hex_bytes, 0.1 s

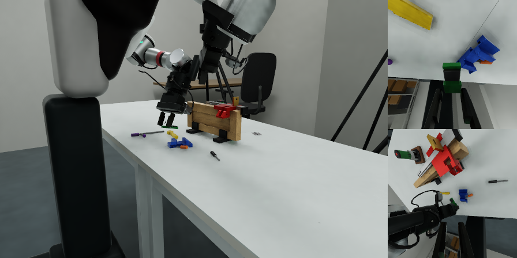R 27 72 995, -10 89 44, 8 44 -89, 21. L -109 244 1048, -15 94 -29, 80 -6 -60, 29. Camera 328, 0 25 97, 100 0 0

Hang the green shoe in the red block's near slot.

79073E8B48008008009B38338207797A8720728A2A
